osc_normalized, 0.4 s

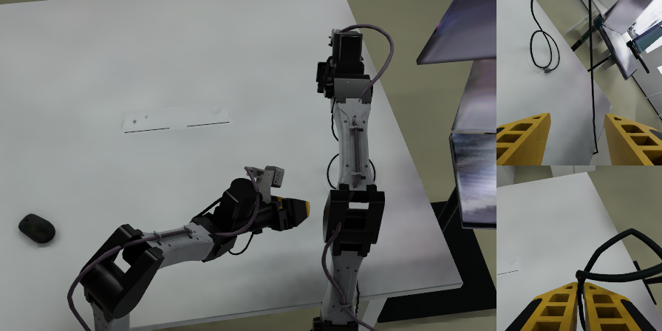R 521 -318 309, 75 -15 -64, -20 -98 -2, 3. L 283 -195 164, 34 -88 -33, -58 -47 66, 50. Camera -396 1 1326, 56 -7 -82, -13 -99 0

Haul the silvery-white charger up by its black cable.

[0.122, 0.000, 0.076, -0.024, -0.057, 0.027, 1.00, -0.018, -0.090, -0.028, -0.051, 0.027, -0.031, -0.07]
